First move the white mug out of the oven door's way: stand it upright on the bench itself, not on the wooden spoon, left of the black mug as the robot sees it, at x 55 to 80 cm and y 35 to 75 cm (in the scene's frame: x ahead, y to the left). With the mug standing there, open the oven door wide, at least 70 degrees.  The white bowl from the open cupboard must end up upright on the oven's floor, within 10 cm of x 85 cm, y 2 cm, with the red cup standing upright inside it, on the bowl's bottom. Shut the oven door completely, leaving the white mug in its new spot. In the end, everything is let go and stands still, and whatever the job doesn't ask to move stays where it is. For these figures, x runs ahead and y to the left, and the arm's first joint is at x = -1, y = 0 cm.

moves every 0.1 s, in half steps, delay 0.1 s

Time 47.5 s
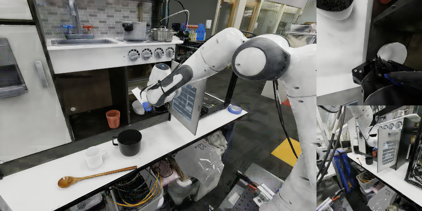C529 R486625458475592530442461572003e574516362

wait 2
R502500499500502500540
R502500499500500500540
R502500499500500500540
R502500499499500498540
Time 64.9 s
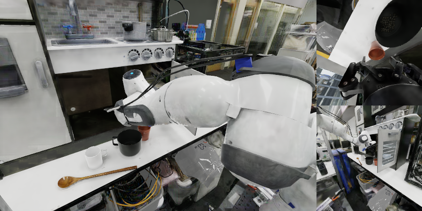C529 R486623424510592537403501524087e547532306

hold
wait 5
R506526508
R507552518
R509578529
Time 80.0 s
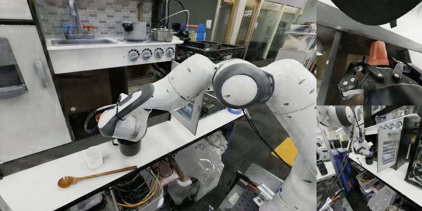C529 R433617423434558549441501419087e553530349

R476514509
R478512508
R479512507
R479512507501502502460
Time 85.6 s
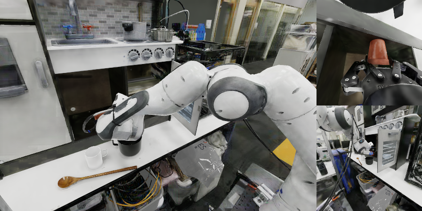C529 R428617426434556550440501420072e549535346

R502506499
R502506499
R502506499
R502506499
R502506499
R502506499
R502506499
R502506499
R502506499
R502506499
R508474494
R511442488
R530430467
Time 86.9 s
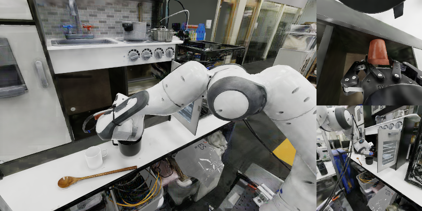C529 R428617426434556550440501420072e550534346

R546418446499502498490
R562410431499504498490
R560414440
R575418446500506500490
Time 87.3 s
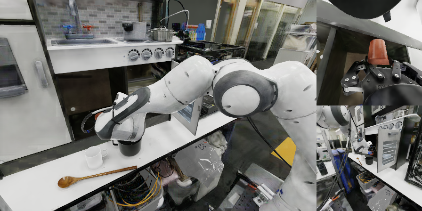C529 R431613420435557550439501420072e551529343

R591422453501506502490
R605426458501508502490
R587434464498506501490e566414467
R591438487498510501490e561424468
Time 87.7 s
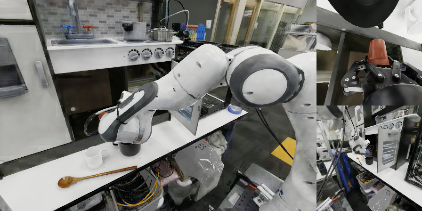C529 R440608414437557553437502422072e556520339

R594442510498516504490
R604446528499520506490
R587450527499518506490
R586452532499518506490
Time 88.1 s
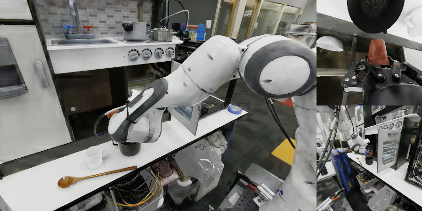C529 R451606415441558556433503426072e561514337

R588452541498520507490
R593452550498522507490
R580452543498520507490e539462481
R581452545498520507490e537462479
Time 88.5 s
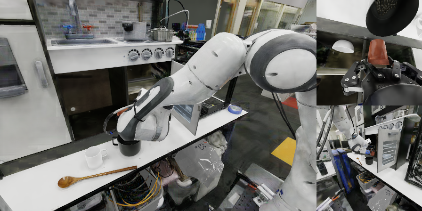C529 R462606421446558561427504432072e564512337

R582452543499520508490
R587454542499520508490
R572454534499518508490
R570454541499516508490
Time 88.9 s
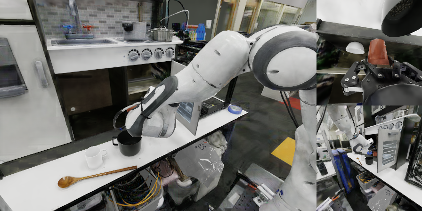C529 R473606429452558566421504438072e566510337

R570454551499516508490
R575452560499518508490e535472495
R565452553499516508490e532474492
R548454551499510508490
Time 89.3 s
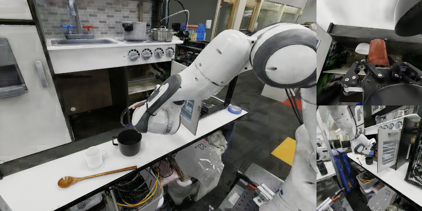C529 R482606437457557570417505445072e567509339

R529458541498506510490
R519460536496504508490
R518462534496504508490
R515462534496502508490
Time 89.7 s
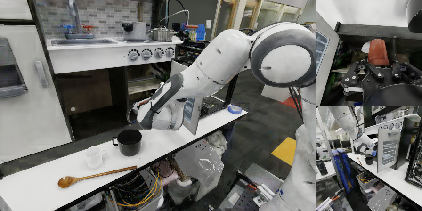C529 R487605443460557572415505448072e568509340

R509462529496502508490
R506462529496502508490e516486494
R503462526498502510490
R502462524498502510490
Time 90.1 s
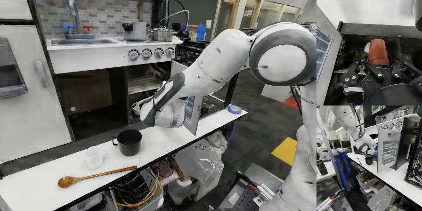C529 R489604447460557572415505448072e569509342

R502466522498502507490
R503468516498502507490
R501468514498502507490
R499468511498502507490
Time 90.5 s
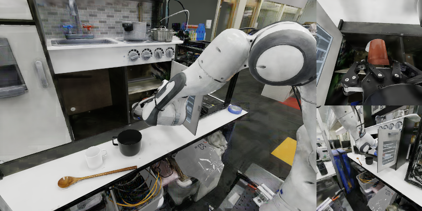C529 R490604449460557572414504448072e569509342

R498468510498502507490
R498468510499502508490
R498466510499502508490
R498470507499502506490
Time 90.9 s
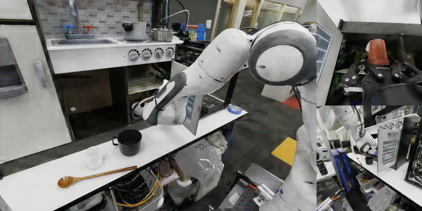C529 R490603450460557572414503449072e569509342

R500474503
R497482497
R498490491
R498498491
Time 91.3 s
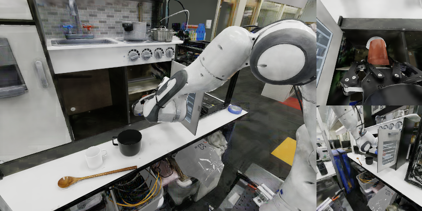C529 R490600452459556572414502449072e570508342

R502504493
R506506498
R507506499
R507504499
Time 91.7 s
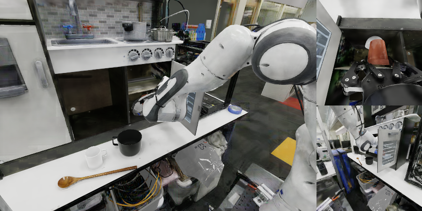C529 R489599451458556571414501449072e570508341

R504502499
hold
hold
hold
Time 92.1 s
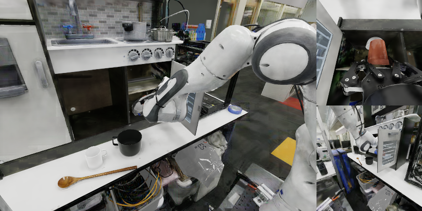C529 R490600451459557572414501450072e570508341

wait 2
R488500523504500502490
R475502542508500504490
R461504563511500507490
R448508582515500509490
R446516589515500509490
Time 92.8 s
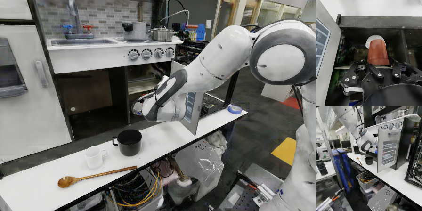C529 R488599453458555572414501449072e569509342

R445522587516500510490
R449534573511500507490
R454544561504500505490
R461554550500500503490
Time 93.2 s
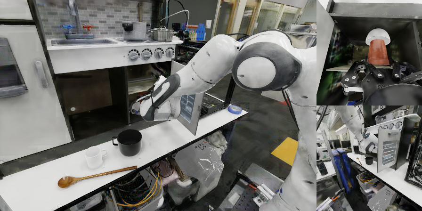C529 R483600463457551575414502449072e565515348

R463560543496500501490e462558529
R470550535e469548523
R474548532494500499490
R479546528
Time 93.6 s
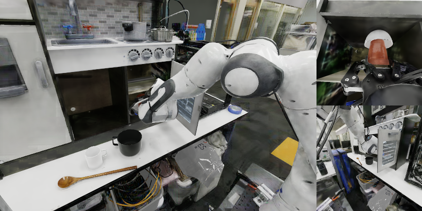C529 R481606467458553574414502449072e561520351

R478544521496500498490
R478542518
R481540518497500500490
R483538517
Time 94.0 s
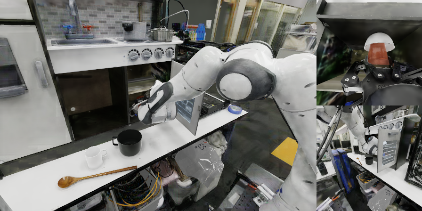C529 R480610468459555573414502449072e560523352

R484536518497500500490
R484536518
R487532519
R488528517
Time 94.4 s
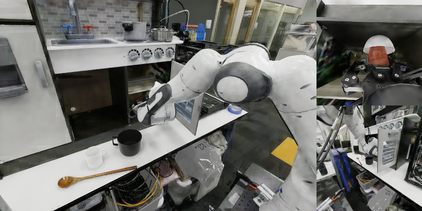C529 R479613468459556572414502449072e559525352

R490524516
R490520516
R490518516
R490518516
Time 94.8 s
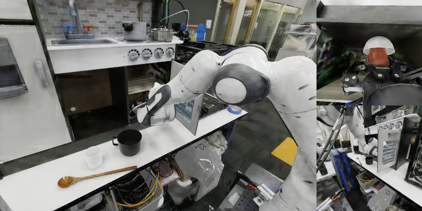C529 R479614469459556572414502449072e558526352

R491518515
R495514512
R496508508
R498504501
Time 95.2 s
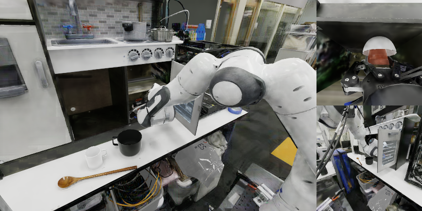C529 R478616471459556572414502450072e557528354

R500504497
R501504494
R501504494
R501504494
R501504494
R501504494
R501504494
R502504496
R502504496
R502504496497500500515
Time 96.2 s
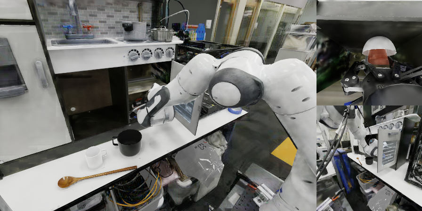C529 R477616471459555572414502450072e557528354

R502504496497500500515
R502504496497500500515
R503500497500500500510
R503490503
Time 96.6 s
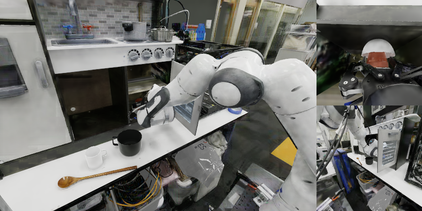C529 R477618470459557571414501449086e557528354

R502484506
R502484506
R501484504
R501484504
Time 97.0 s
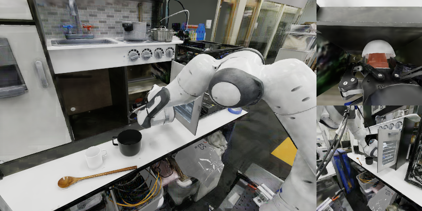C529 R478618470459557571414501449087e557528354

R500486503
R498490501
R500494500
R514480476
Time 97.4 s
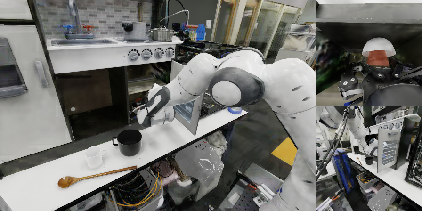C529 R477616470459556572414501450087e557528354

R530464452
R542444419496496495500
R547430391492492494500
R544426378484480487500
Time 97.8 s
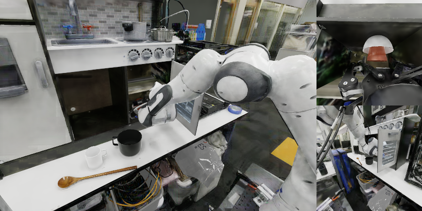C529 R479611467458555572414501449087e560523352

R543428373479472481500
R542436375472464476500
R539436377470460473500
R539434380470458473500
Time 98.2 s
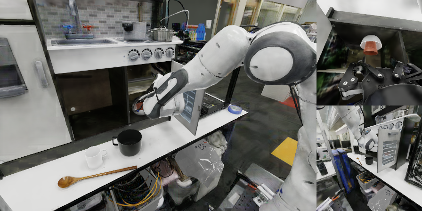C529 R482600453454563562421503439087e572508344

R538430386470458473500
R547418397472466476492
R553408407475476479492
R559396418480492482480
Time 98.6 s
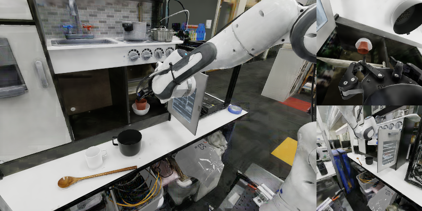C529 R485588439452576544435503424082e589497337

R561388423483504486487
R561384429484512487475
R562380436484514490485
R561376442484516490473
